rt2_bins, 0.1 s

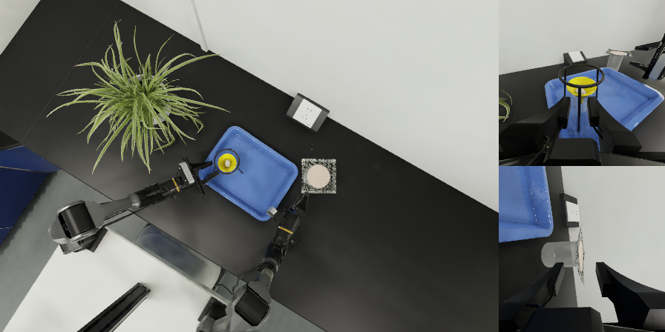R 550 -331 105, 99 8 -7, 7 0 100, 43. L 464 5 91, 82 -50 -26, -52 -85 1, 25. Camera 441 -170 1126, 10 6 -99, 52 -85 0

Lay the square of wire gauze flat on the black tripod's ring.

0 132 128 127 128 128 128 142 124 131 129 128 128 128 185
